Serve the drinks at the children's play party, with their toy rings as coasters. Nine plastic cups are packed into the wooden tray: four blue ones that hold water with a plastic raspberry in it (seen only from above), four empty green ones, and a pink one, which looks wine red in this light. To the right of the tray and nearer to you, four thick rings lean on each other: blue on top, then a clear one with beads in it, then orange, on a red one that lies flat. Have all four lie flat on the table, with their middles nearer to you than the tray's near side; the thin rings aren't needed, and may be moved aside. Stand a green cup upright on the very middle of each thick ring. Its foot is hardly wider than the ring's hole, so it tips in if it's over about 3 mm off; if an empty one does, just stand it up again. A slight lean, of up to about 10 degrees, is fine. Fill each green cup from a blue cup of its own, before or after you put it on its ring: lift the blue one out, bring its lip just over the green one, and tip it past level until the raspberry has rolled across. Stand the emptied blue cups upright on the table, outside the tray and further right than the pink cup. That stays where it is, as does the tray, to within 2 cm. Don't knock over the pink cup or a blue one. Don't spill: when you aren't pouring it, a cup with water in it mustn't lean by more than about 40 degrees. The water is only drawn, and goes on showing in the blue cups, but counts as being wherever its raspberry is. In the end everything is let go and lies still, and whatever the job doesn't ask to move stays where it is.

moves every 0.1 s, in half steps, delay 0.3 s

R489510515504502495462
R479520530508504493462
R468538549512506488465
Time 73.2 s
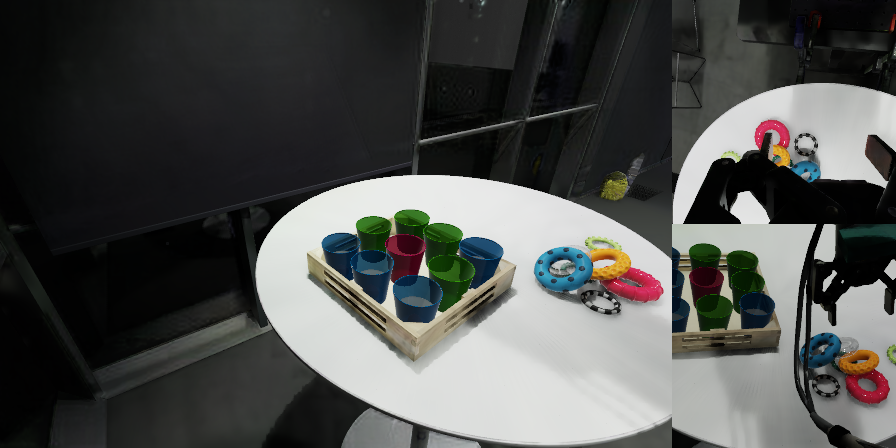C530 R624545342528596493422519440088e663442248

R461554563515508483475
R458560569516508481486
R456564574516510481495
R455566576516510481500
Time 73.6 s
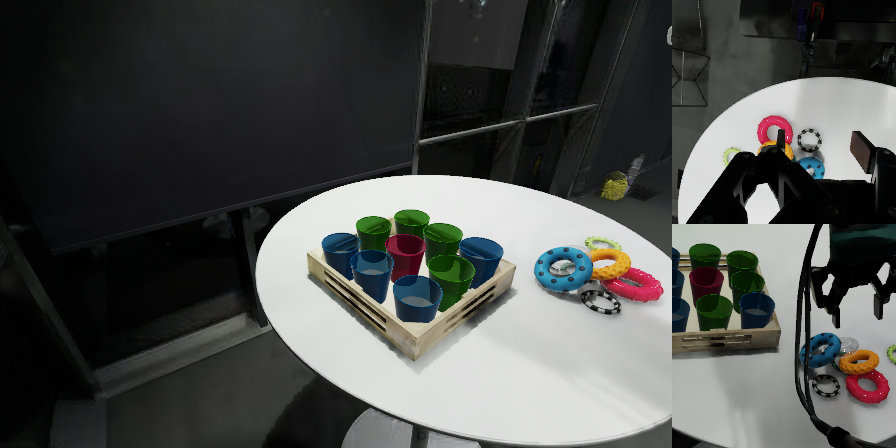C530 R622549346532595497422525443055e660442253

R456566579518512482500
R466548561512508488500
R466548561512508488500
R464550565515510487500
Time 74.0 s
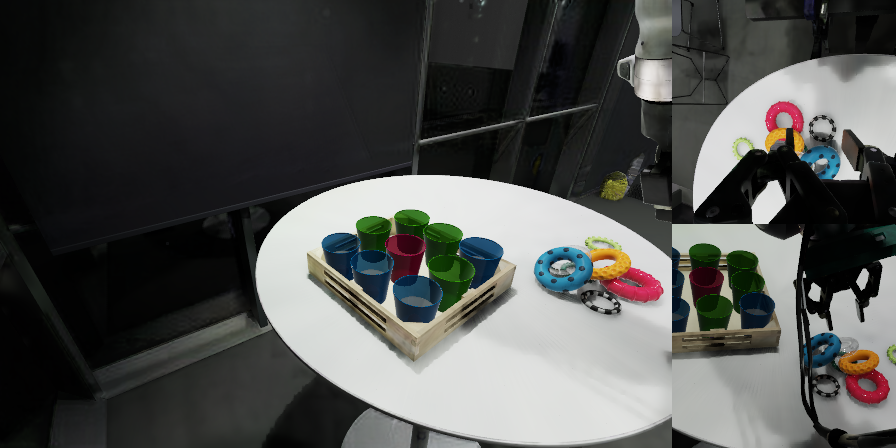C530 R616559354541591504423536448050e652442264

R461556572517510484500
R464546556513508486500
R463552558513508486500
R465552559513508486500
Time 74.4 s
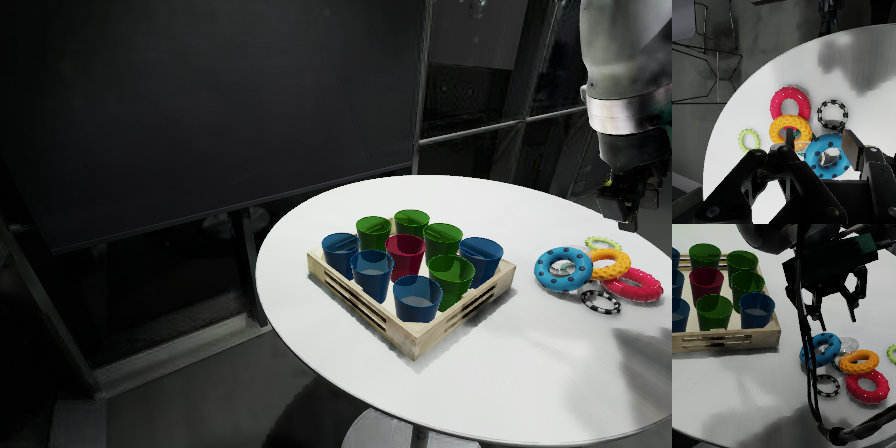C530 R613567362547588508423545454050e646445276

R467550560516508485500
R471546555513508486500
R477540549512508488500
R485532541511508487500
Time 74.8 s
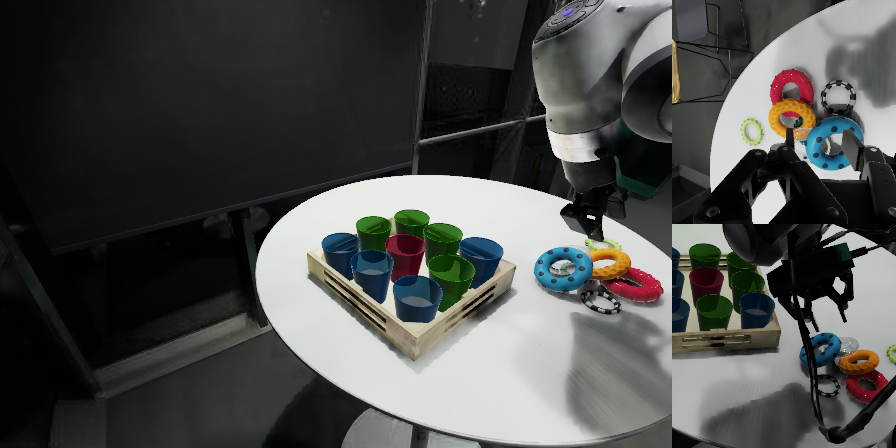C530 R609575369552585512425552458050e639449286

R492522536510508489500
R496516531508506488500
R498510528507506490500
R497508525507504490500
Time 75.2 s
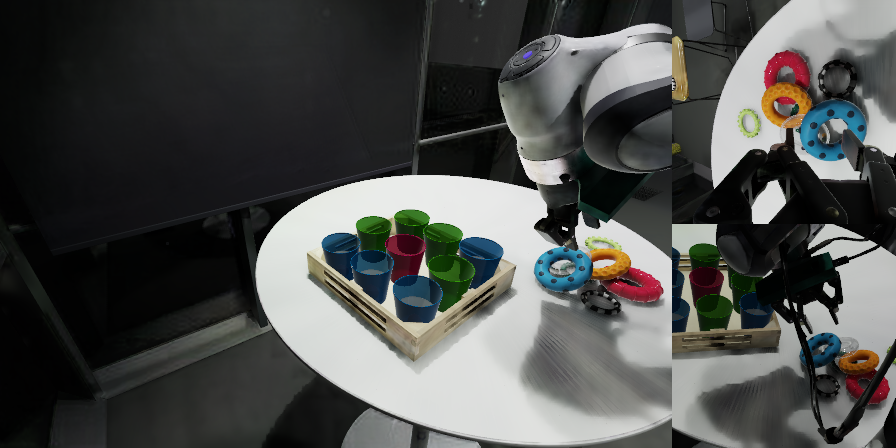C530 R606582374555582514426556463050e634454293

R498508523507504490500
R498508523507504490500
R499506520506504492500
R500500518505504494500
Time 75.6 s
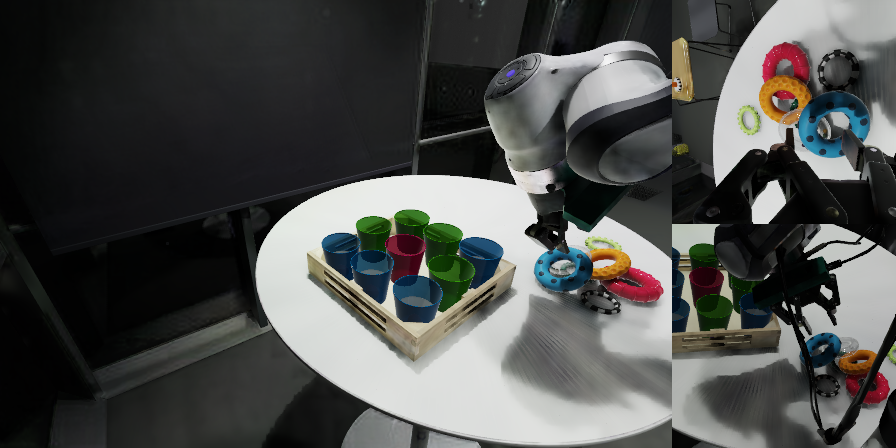C530 R605584376557581515427559465050e632457296

R502496514505504494500
R503492512503504495500
R502490510503504495500
R502490510503502495500
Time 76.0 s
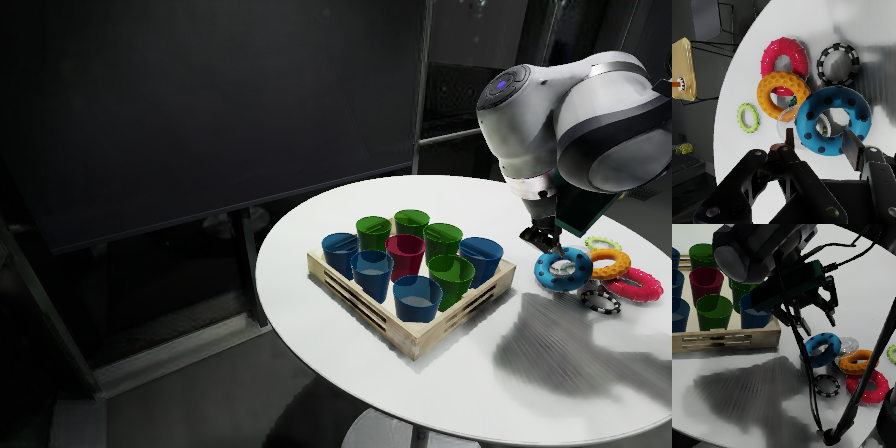C530 R604586377558580516427560466050e630458298

R501494507
R500498504
hold
hold
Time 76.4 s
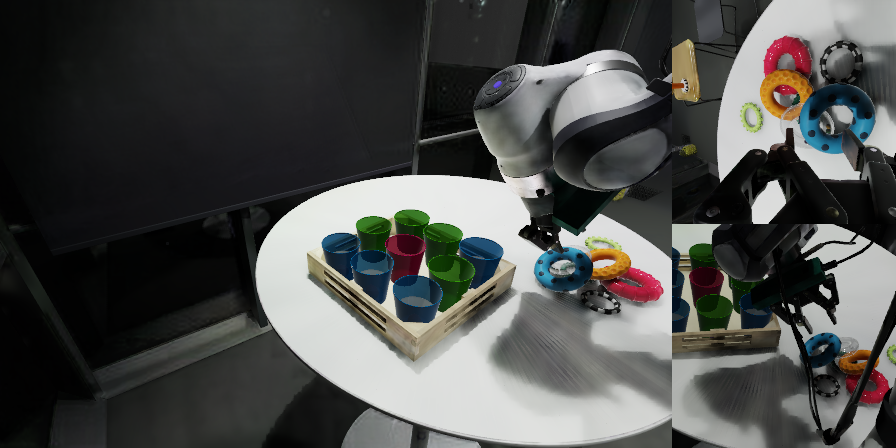C530 R605585378560579516428561467050e630459298

hold
hold
hold
hold
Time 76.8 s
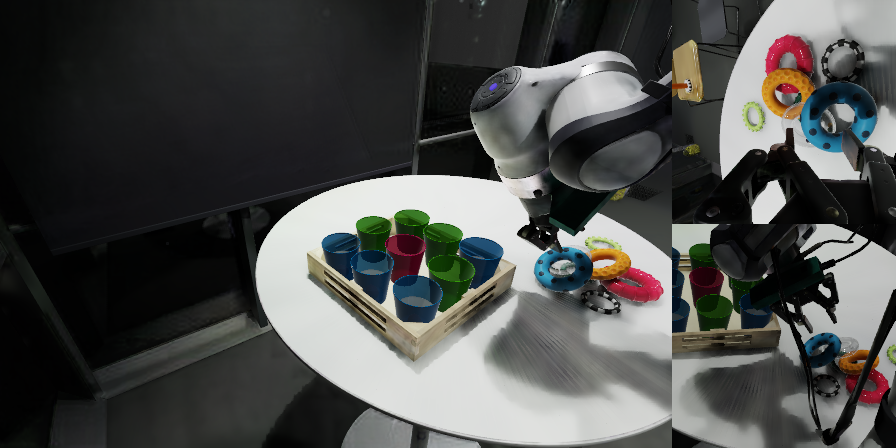C530 R605585379560578516429562467050e629459299

R512520508499502497500
R520536514497502496500
R524548520495502496500
R521552521495502496500
R516546517
R514538513
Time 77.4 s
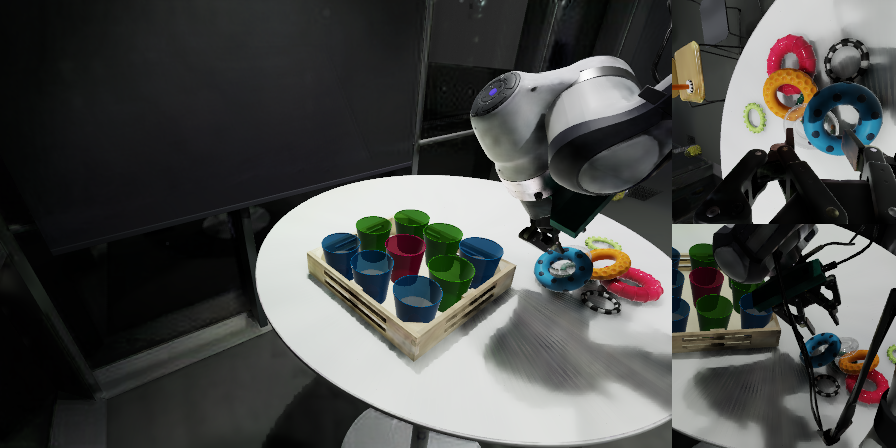C530 R607588380562577515430563468050e629461300

R511530510
R510524507
R508522506
R505518504499500506500
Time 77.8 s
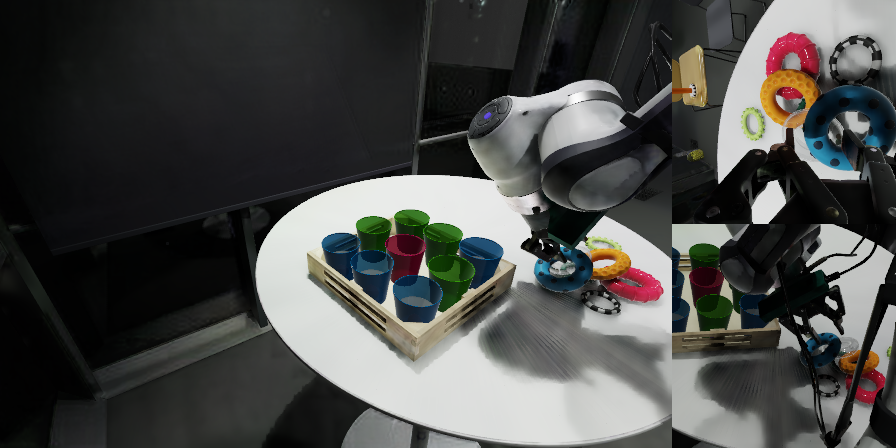C530 R611593381565575513432565467050e627464304

R505520503499500506500
R506520501499498506500
R504518500499498506500
R503516499501498507500
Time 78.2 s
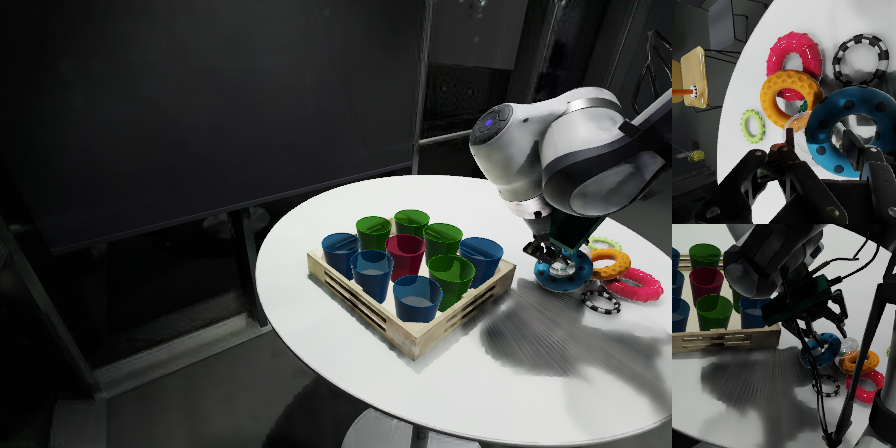C530 R612595382565575513432565467050e627465305

R502514496501498507500
R500512496501498507500
R500510496499500506500
R500510496499500506500
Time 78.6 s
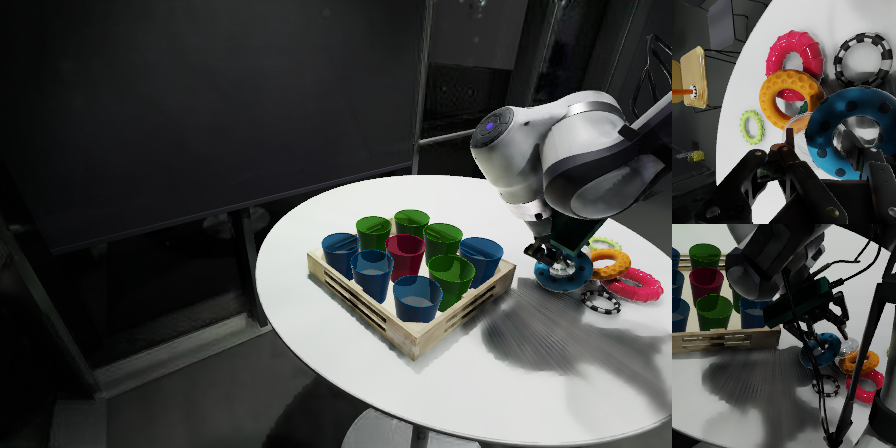C530 R613596382565575513432565467050e627465305

R500506496499500506460
R500504496500500504460
R500500496499500502460
R500496496499500502463
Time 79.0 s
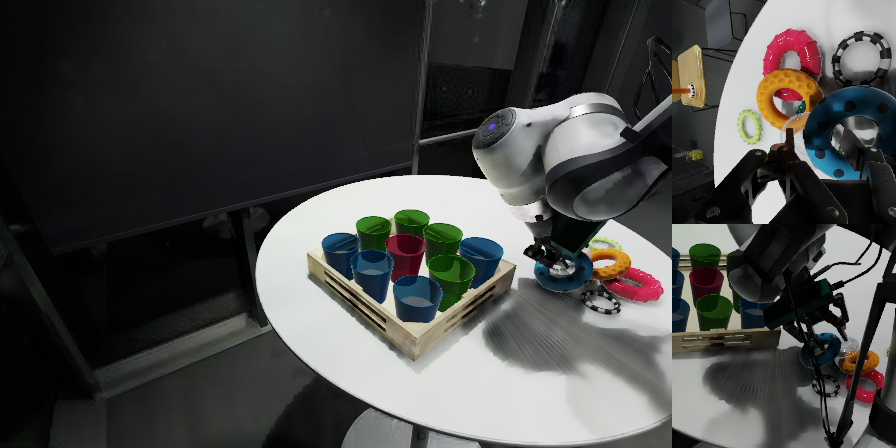C530 R613597382564576513431564467047e627465305

R497494496500500500471
R497494496500500500471
R497494496500500500471
R499494497
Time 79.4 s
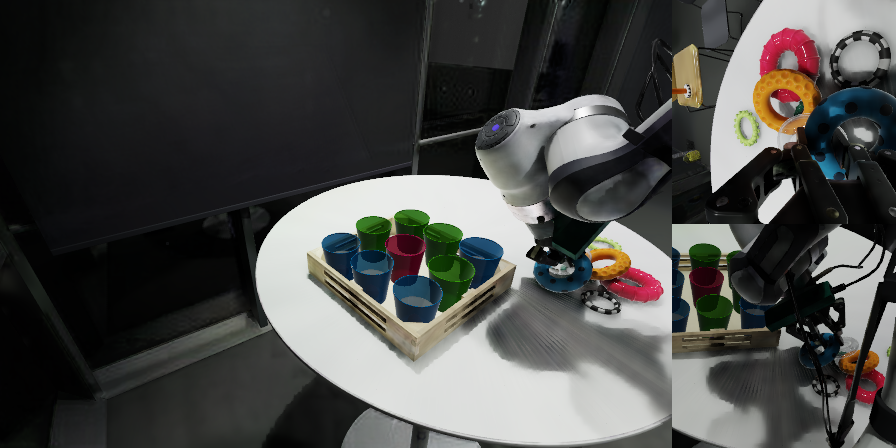C530 R613598382563576513430564467029e627465305

R501494498
R503496499
R503498499
hold
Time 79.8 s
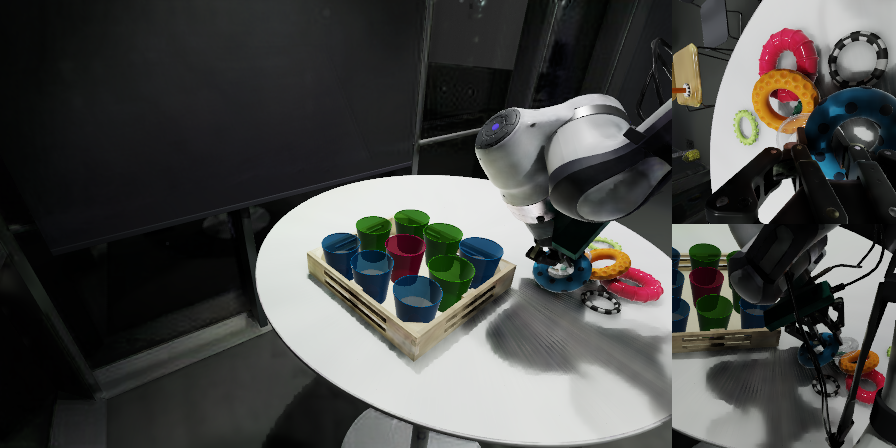C530 R612598382563577514430563467029e627465305

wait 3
R503478495
R504456491
R485454466497500507490
R466458442493500514490
R458470431491500518490
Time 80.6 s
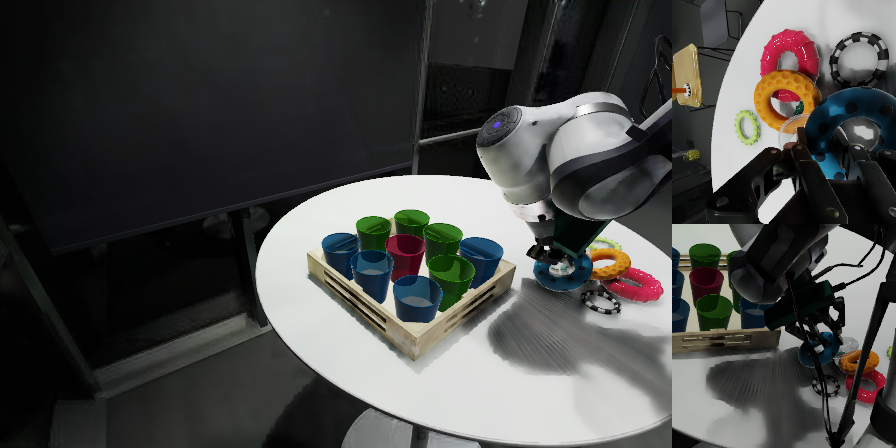C530 R613596382563576514430564467029e628463304

R449484425490498522490
R445496425490498526490
R443506424489498528490
R461506448491498520490
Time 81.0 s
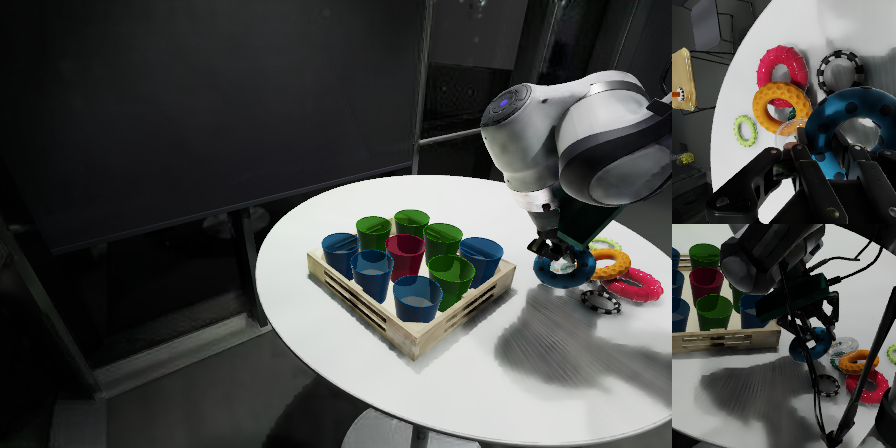C530 R607591374558581512425558467029e631459299

R459506447492496521490
R451508445491498523490
R441510434490498526490
R454506452492498521490
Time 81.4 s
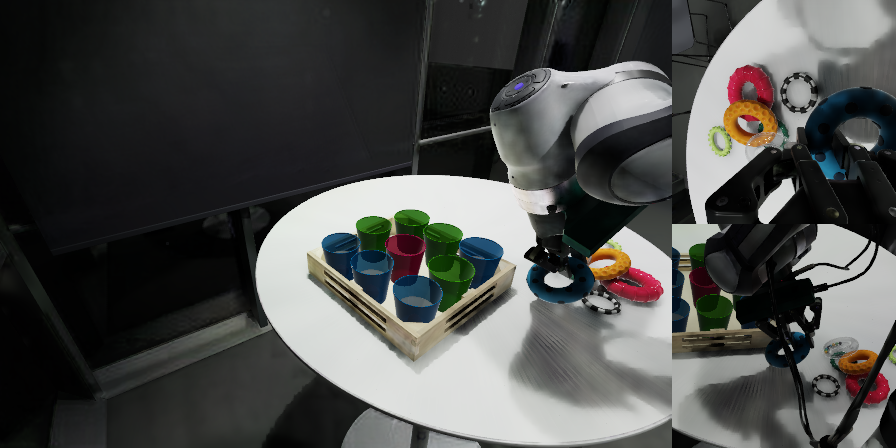C530 R599591364549587509420549466029e632455295

R455506450492496521490
R450508447491498523490
R442510437490498526490
R455506454492498521490
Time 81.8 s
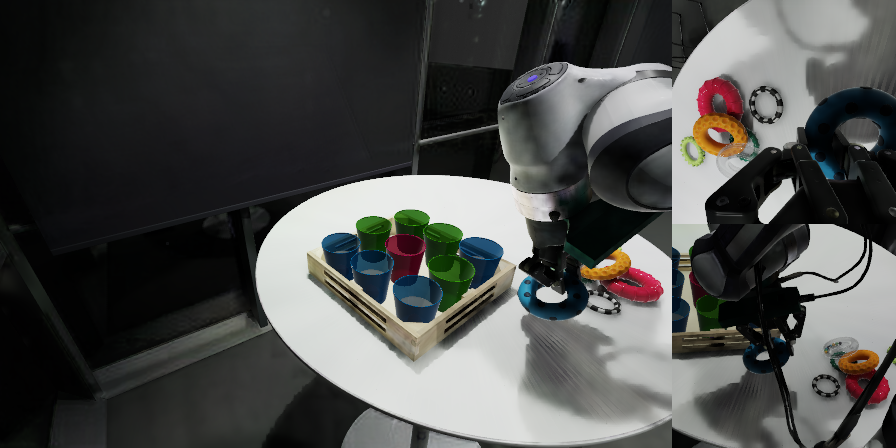C530 R591593355540591506415540465029e633454292

R454506452494496522490
R447508448493498523490
R439512438492498525490
R455508454493498519490
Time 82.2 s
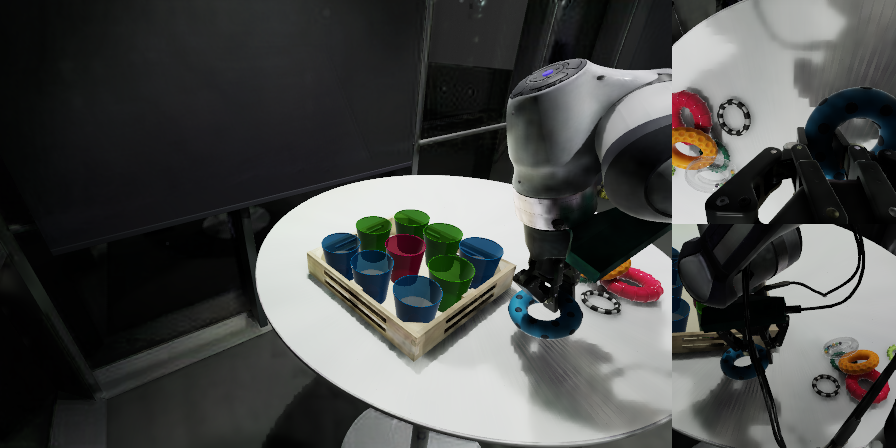C530 R584595346531595502412530464029e634452289

R454508453493496519490
R448510451493498523490
R437514441492498525490
R454508458495498520490
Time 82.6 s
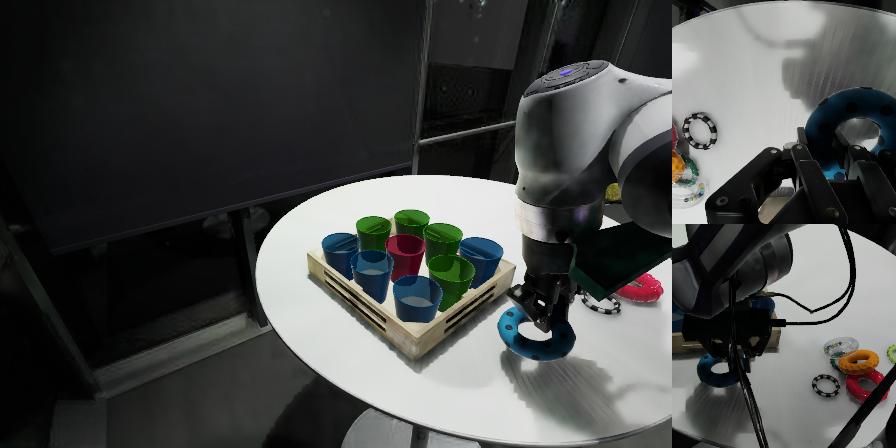C530 R576597338522598499409520463029e634452288

R455512459495498520490
R456516463495498520490
R457518464495498520490
R468526478496498513490
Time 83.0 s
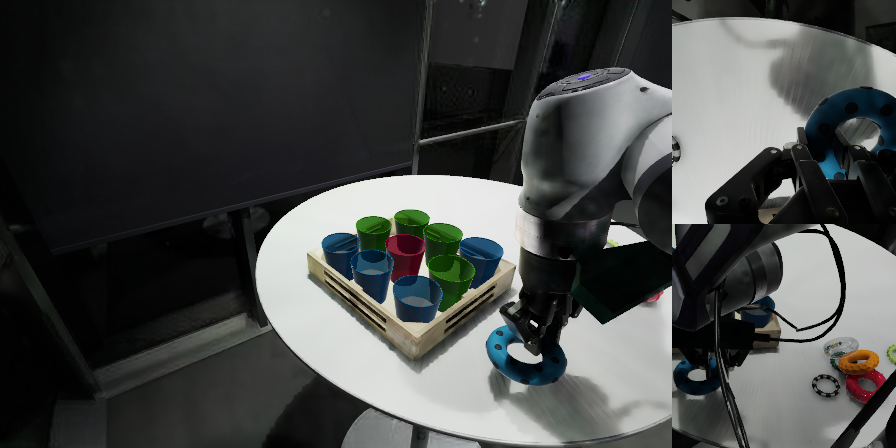C530 R569599329512599497408510463029e633451287

R477534493496498509490
R483532503497498505490
R483536507
R484538510
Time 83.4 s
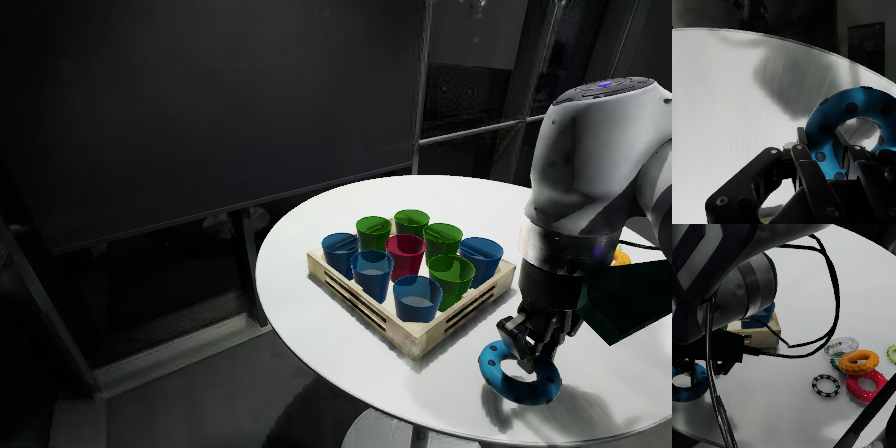C530 R565601324506600495407504463029e632452287

R485532513
R487530514
R487528514
R488526512
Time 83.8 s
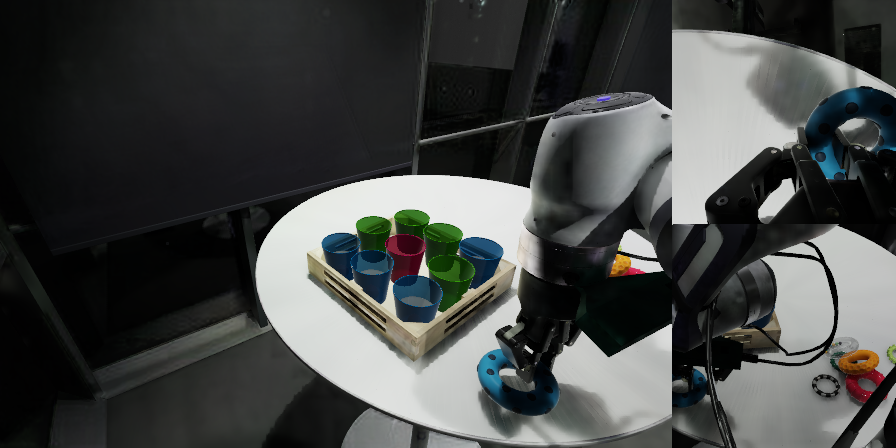C530 R565604323505600494407502463029e631453289

R488526512
R490522511
R491518509
R494516508
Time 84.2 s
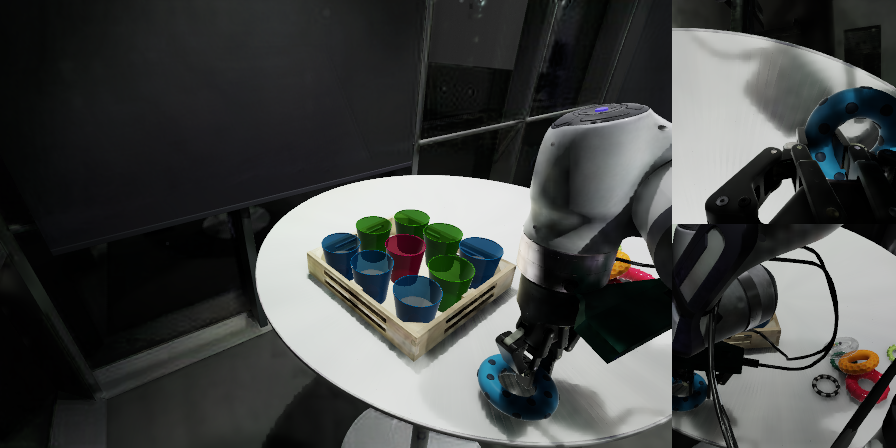C530 R565606323505600494407502462029e631454290

R495514506
R494514508501500503516
R494512508501500503516
R493512510501500503516
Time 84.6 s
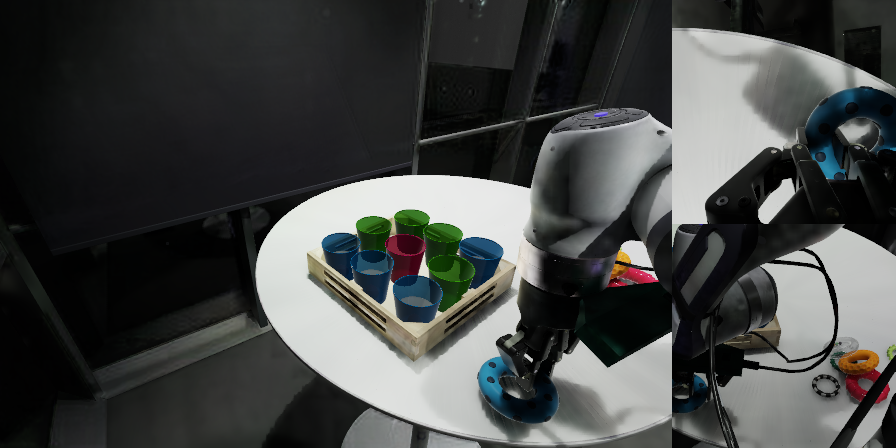C530 R565607323505600493407502462029e630454291

R493512510502500501509
R493512510
R493512510
R492510507
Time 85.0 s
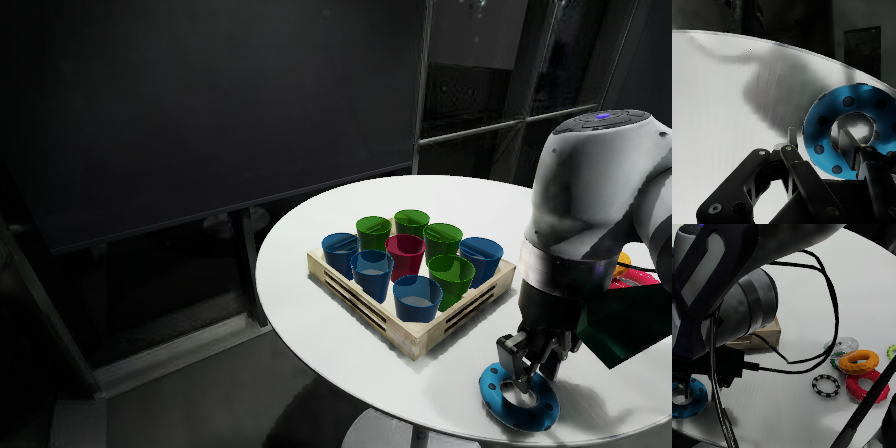C530 R566607323505600493407502462045e630454291

R493506505
R493502505
R494500504
hold
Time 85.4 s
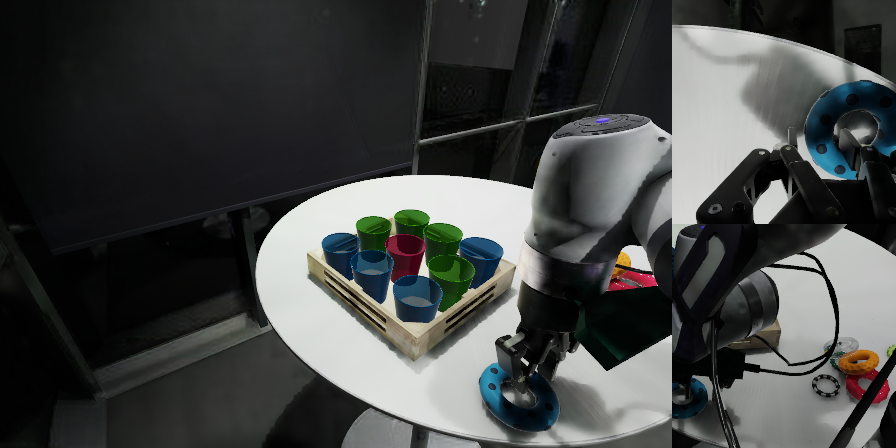C530 R565609324504600494408502462045e629455291

hold
hold
hold
hold
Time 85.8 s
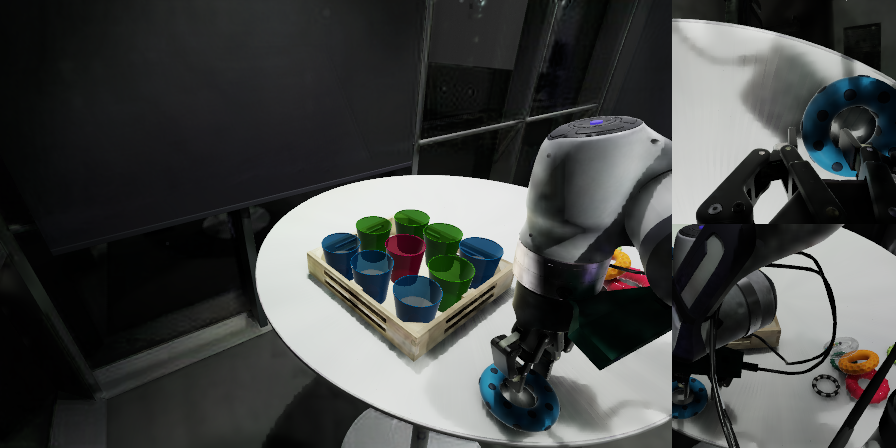C530 R564609324504600494407502462045e629455292

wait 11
R505476498
R508452497
R526420519498500495500
R543394540496500489500
R553402561495498487505
R555420571495496487505
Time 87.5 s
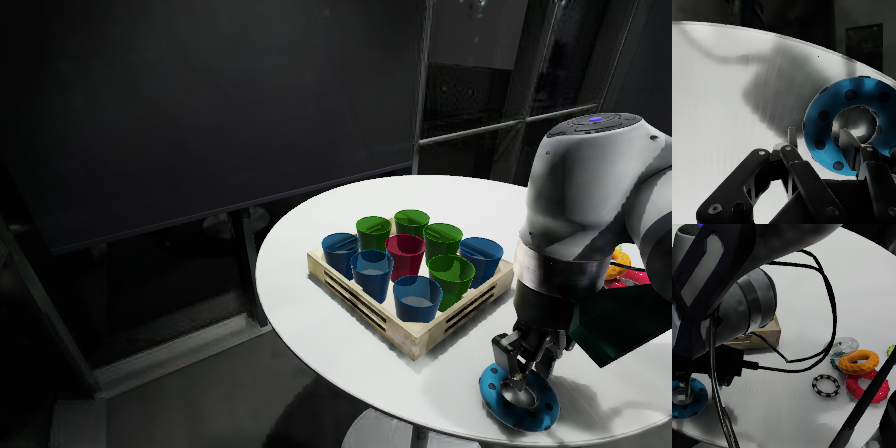C530 R566606324506600494407504463045e631454290

R553442570493496488505
R537468549493496492500
R534480554492496494500
R538484560493496492500
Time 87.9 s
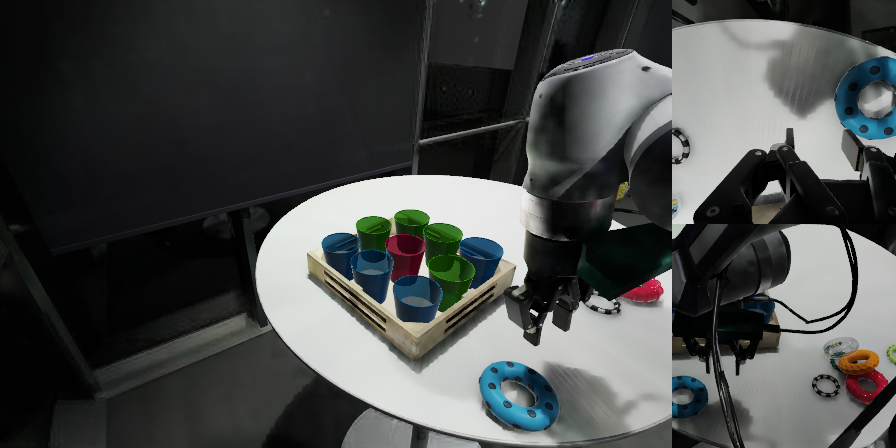C530 R574593335515599493408512463050e636450286

R543484572492496489500
R531490561493496492500
R529496565493496492500
R532500568493494492500
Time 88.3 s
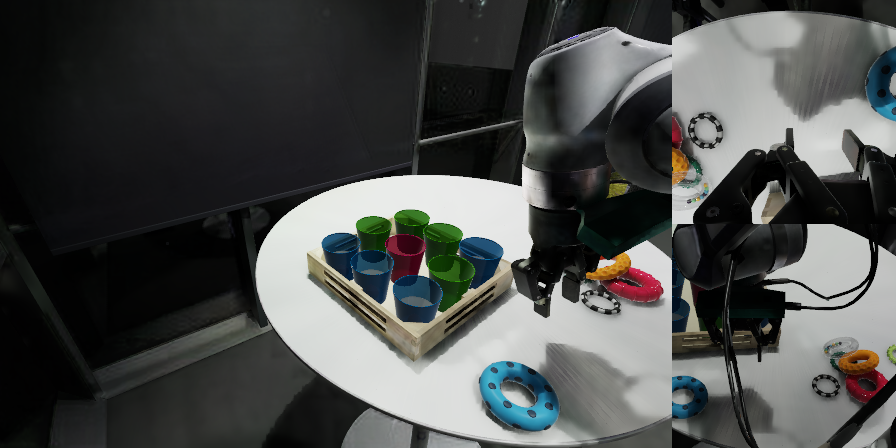C530 R581589343521597491408516463050e637450287

R536500577492494489500
R527504564493494492500
R527506568493496492500
R530506572491496491500
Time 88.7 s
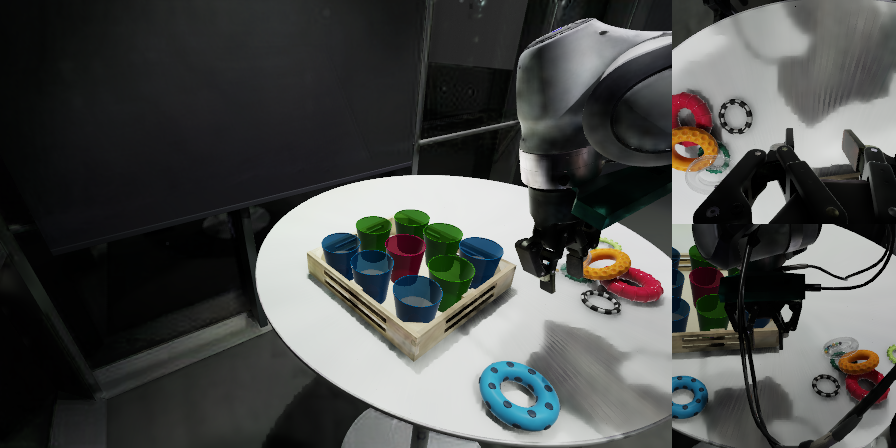C530 R587586353526596490409521463050e638451290

R535504581489496490500
R526506566490494493500
R526510570492494494500
R530512572491494491500
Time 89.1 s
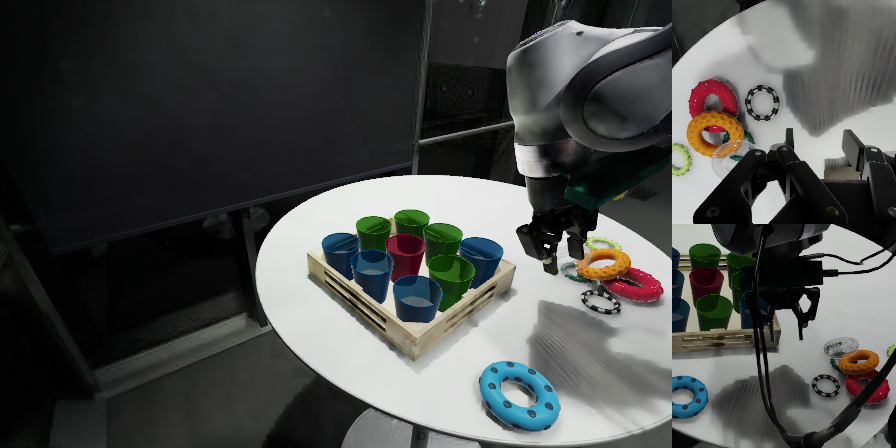C530 R594585363532594488411526463050e637454295

R535510581492496489500
R524510565492496494500
R526514570492496494500
R528514571490494493500
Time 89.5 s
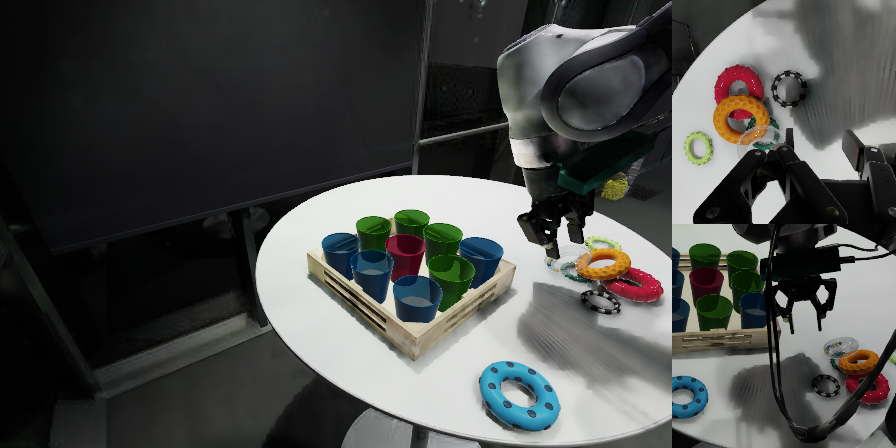C530 R600585373538591487413531462050e636458300

R530514572491494491500
R525516568490494493500
R521518559492496494500
R514520549493496497500
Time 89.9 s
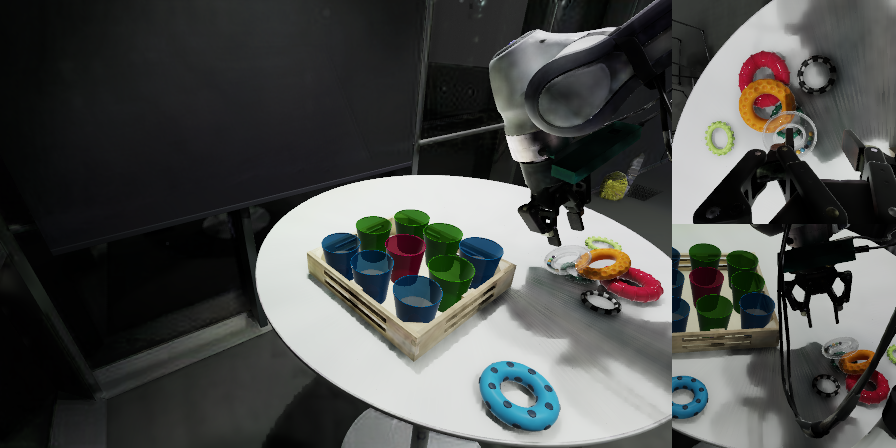C530 R606584382543589485415535462050e635462306

R510520540492496498500
R507518532492494498500
R507516528494494499500
R506516525493494501500
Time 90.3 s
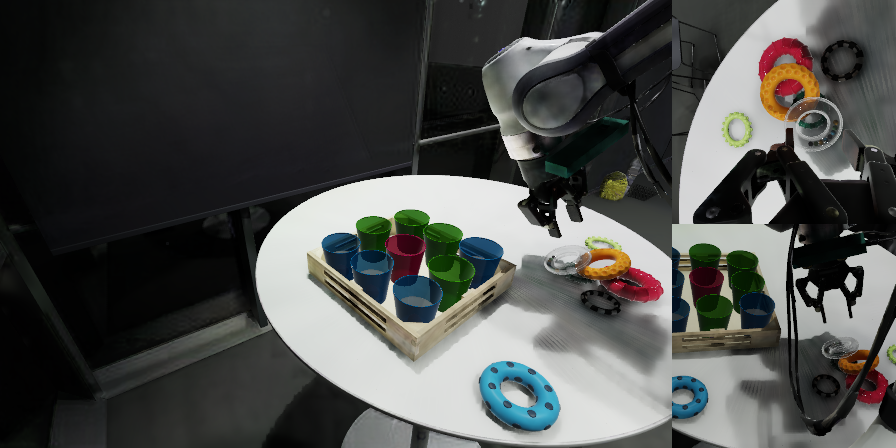C530 R610585389547587484416538462050e634467310

R505516522493496501500
R505514522493496501500
R505514522495496502500
R500514518495494502500
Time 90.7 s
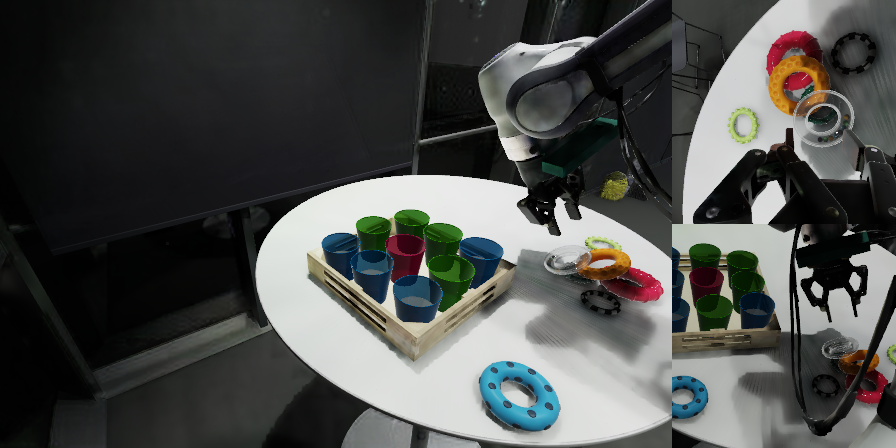C530 R612586392549586483417540461050e633469313

R498514513494494504500
R497512507494494504500
R495512506494496504500
R496512505494496504500
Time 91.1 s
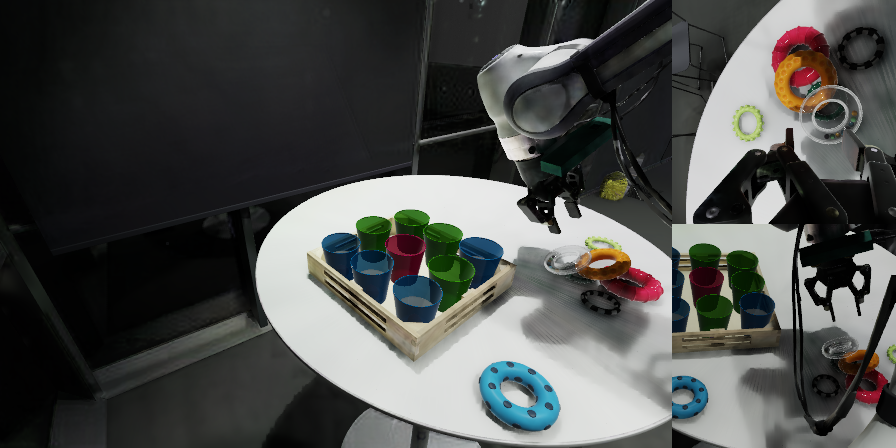C530 R613586394550585483417541461050e633471314

R496512505494496504500
R496512505496496505500
R495508502
R494506499
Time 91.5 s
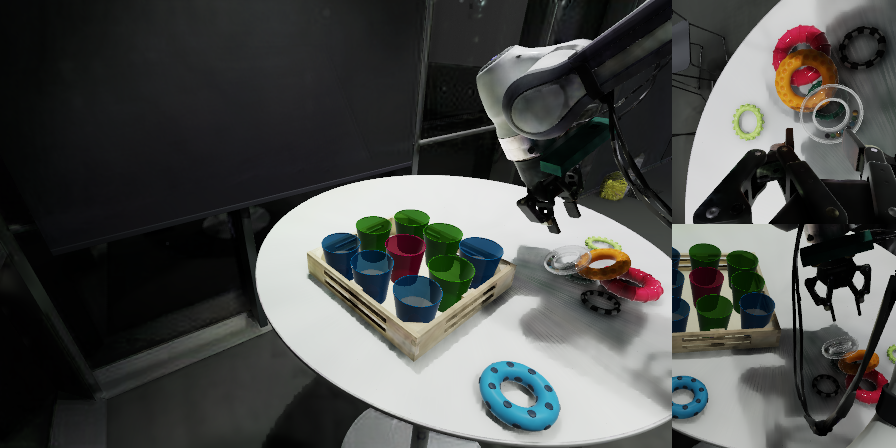C530 R613587395550585483418540460050e632471314

R494502499
R493500497
R493500497
R495500497
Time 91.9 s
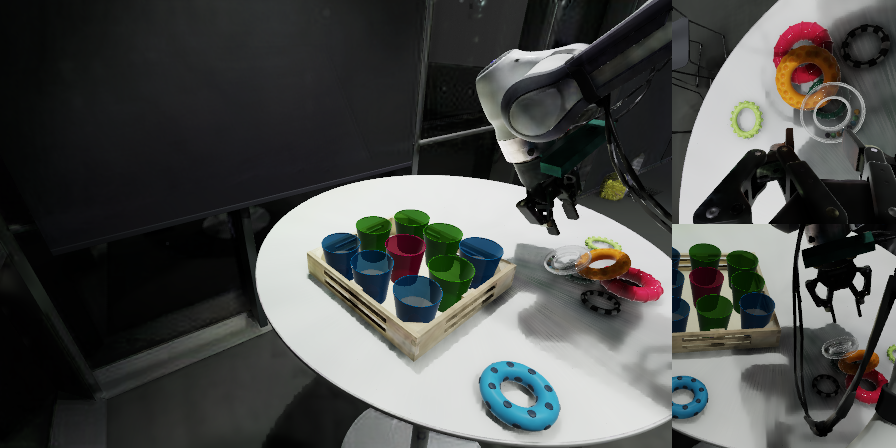C530 R613588395550585482418539458050e632472315

hold
hold
hold
hold
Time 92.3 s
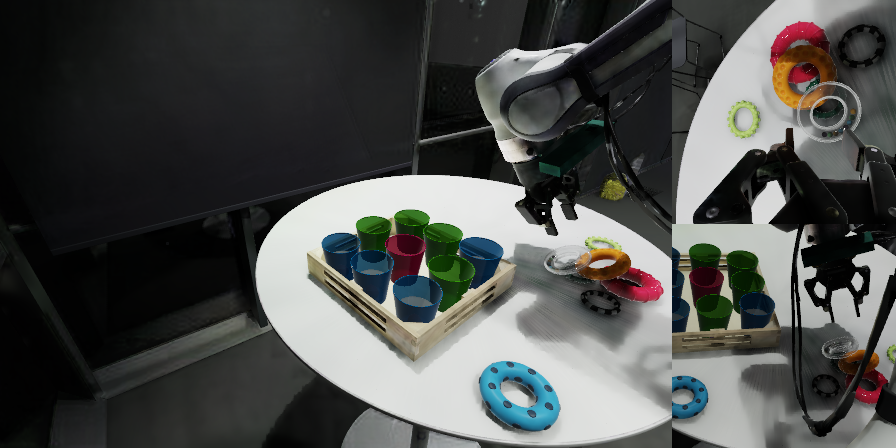C530 R612588395549585482418538458050e633472315

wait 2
R516524499
R529542499
R539556497
R542558496498500499500
R535546497
R530538497
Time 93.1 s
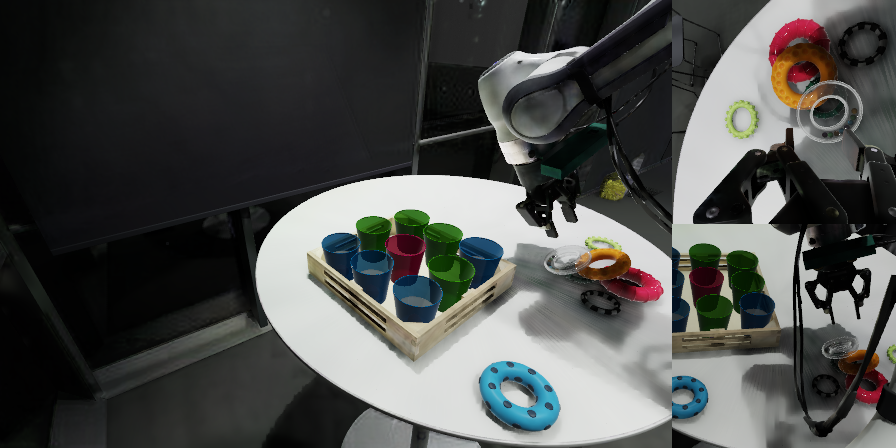C530 R614592395547586482417537459050e633473316

R524530496
R522526495
R522522495503496495500
R524520496503496495500
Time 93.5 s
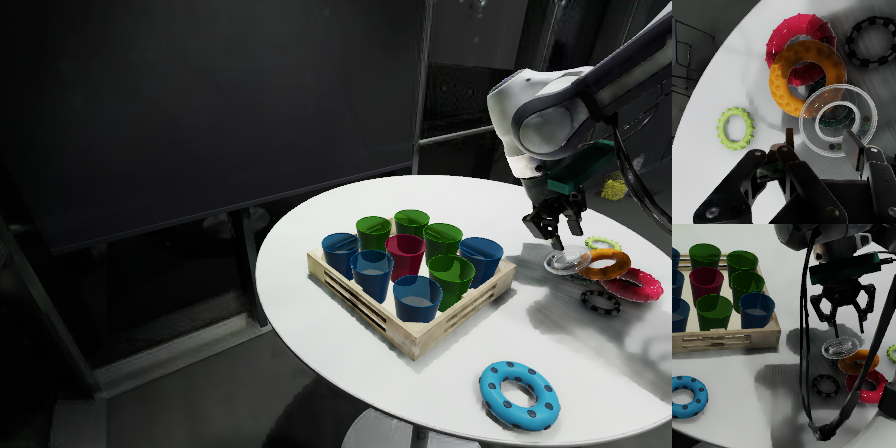C530 R618598394546586480416535459050e635474318

R522516500503498495500
R523516498503498495500
R523518498503498495500
R521514499503498495500
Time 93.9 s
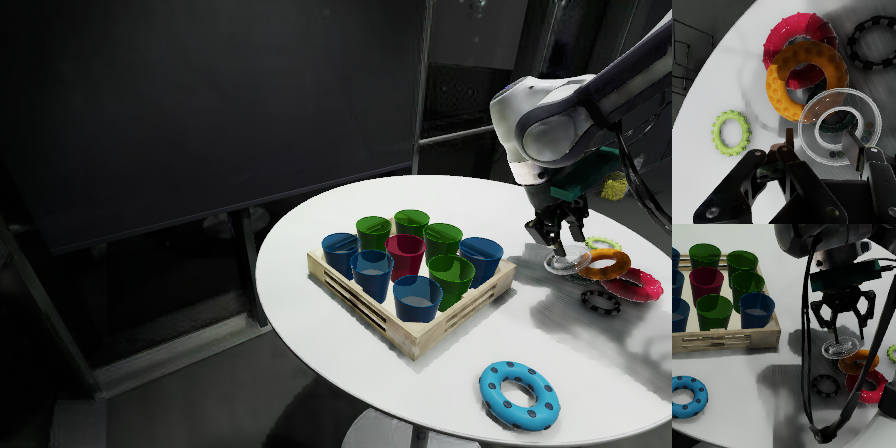C530 R619600393546586480416535459050e635474318

R518512500504496495500
R515508501504496495500
R515506501504498495500
R515502501503498495500
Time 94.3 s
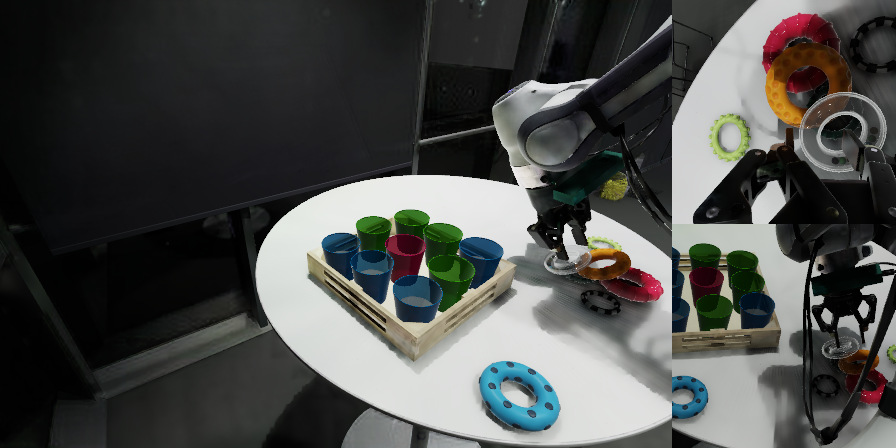C530 R620602392546586479416535459050e635474318

R515502501503498495500
R513502500503498495500
R507500499503500495460
R503498499504500497460
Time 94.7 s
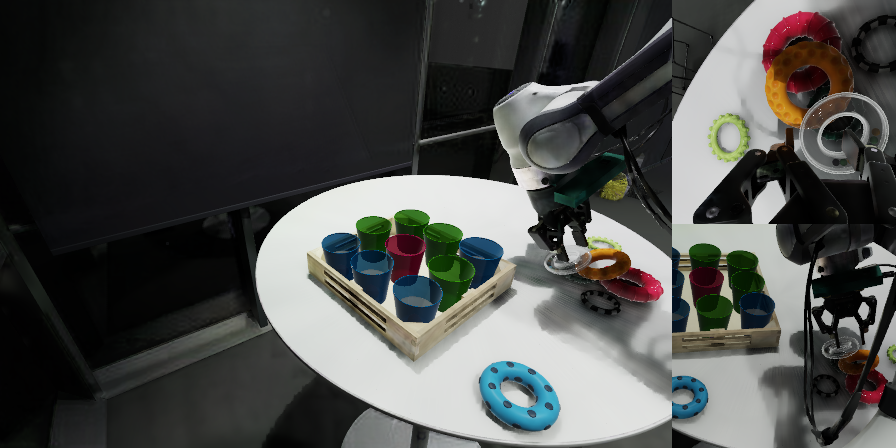C530 R621602392547586480416535458050e635474318

R498498499503500499460
R498496499501500498463
R501496498500500500473
R501496498500500500478
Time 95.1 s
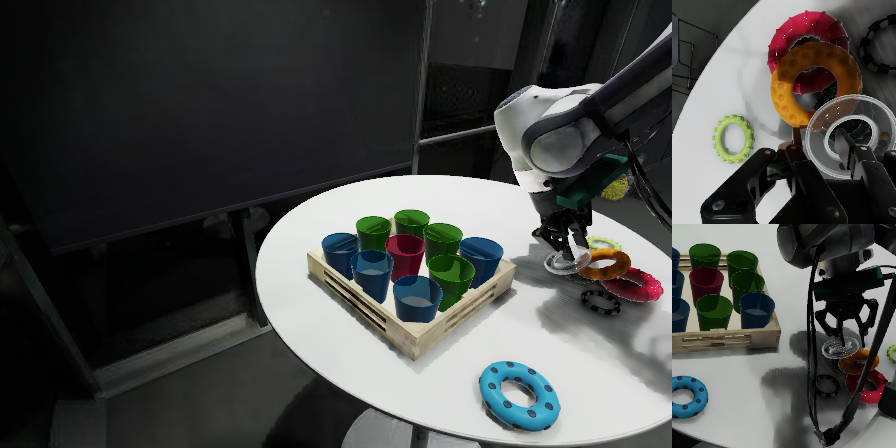C530 R622603392548586481417537458028e635474318

R501496498500500500478
R501496498500500500478
R501496498
R501496498
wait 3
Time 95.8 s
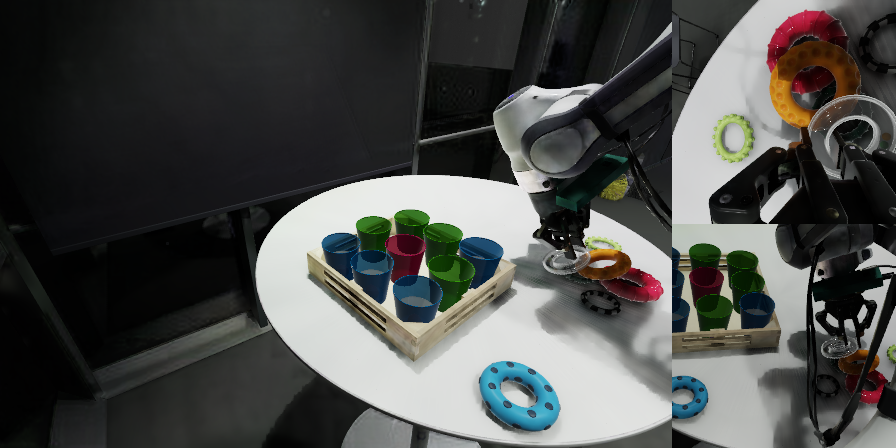C530 R622603392548586482417538458022e635474318

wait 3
R502480496
R502458492
R484454468501500507490
R467456444504500515490
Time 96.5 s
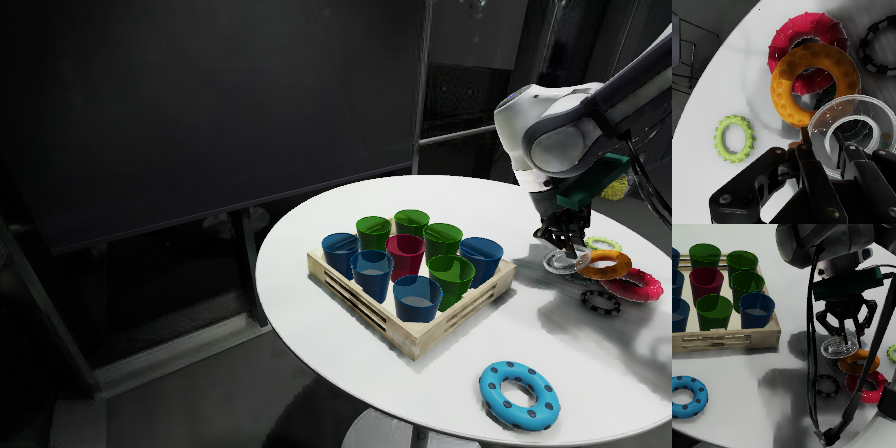C530 R622602392548586482417538458022e635473317

R455466432505500518490
R442480421505502522490
R436490416506502525490
R433498413508502526490
